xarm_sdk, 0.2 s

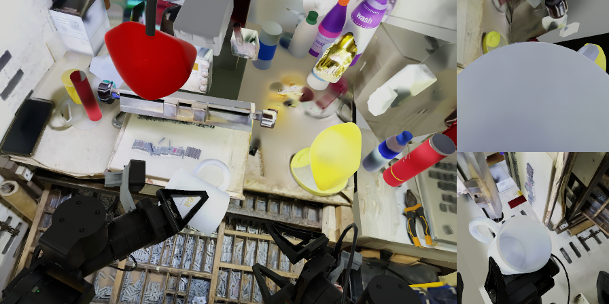R 268 -48 247, 53 76 -37, -50 -7 -86, 97. L 307 94 239, 73 -64 -23, 2 -31 95, 79. Camera 143 50 732, 50 2 -87, 26 -96 13
right.set_servo_cartesian([268.3, -47.8, 247.4, -113.3, 20.2, -43.4])
right.set_gripper_position(837)
left.set_servo_cartesian([306.7, 93.8, 239.3, 103.4, -12.6, 45.8])
left.set_gripper_position(683)

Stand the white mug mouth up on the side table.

right.set_servo_cartesian([268.4, -47.8, 247.4, -113.3, 20.2, -43.4])
right.set_gripper_position(850)
left.set_servo_cartesian([313.0, 82.1, 230.5, 100.7, -4.5, 54.6])
left.set_gripper_position(591)
